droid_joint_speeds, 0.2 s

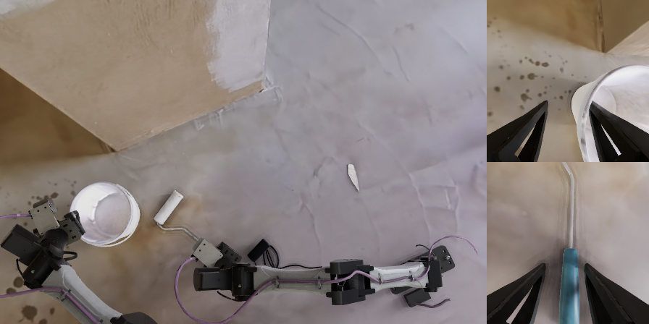R joints 68 153 132 -47 16 34, 272 220 16, 39 22 -89, 50 -87 0, 53. L joints 30 137 127 -52 21 22, 525 540 139, 55 -10 -83, 0 -99 12, 57. Camera 292 116 1273, 16 -7 -98, -40 -92 0

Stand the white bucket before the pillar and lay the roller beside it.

[0.03, -0.22, -0.02, -0.21, 0.01, 0.03, 0.38, 0.05, -0.13, 0.09, -0.24, 0.02, 0.05, 0.36]
